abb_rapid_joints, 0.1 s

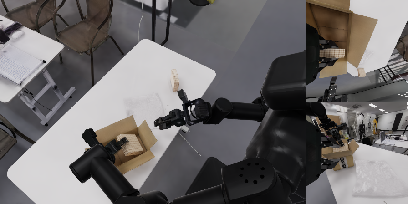R joints 2 -11 36 -110 -97 7 -39, 399 77 176, 60 61 -52, -36 -38 -86, 42. L joints -50 40 -49 -58 56 66 -47, 488 237 135, 6 -74 -67, -29 -66 69, 30. Camera 146 447 1088, 33 -42 -85, -79 -62 0
T_ROB_R: MoveAbsJ [2.1,-11.3,35.6,-109.8,-97.2,7.0,-39.4], vmax, fine, tool0;
T_ROB_R: g_MoveTo 42.1;
T_ROB_L: MoveAbsJ [-50.3,40.5,-49.3,-58.2,56.0,65.9,-46.5], vmax, fine, tool0;
T_ROB_L: g_MoveTo 29.9;

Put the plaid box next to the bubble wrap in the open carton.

T_ROB_R: MoveAbsJ [3.2,-7.8,38.5,-108.8,-92.9,3.4,-43.9], vmax, fine, tool0;
T_ROB_R: g_MoveTo 39.7;
T_ROB_L: MoveAbsJ [-48.7,37.8,-50.8,-55.3,54.4,62.2,-46.1], vmax, fine, tool0;
T_ROB_L: g_MoveTo 22.7;
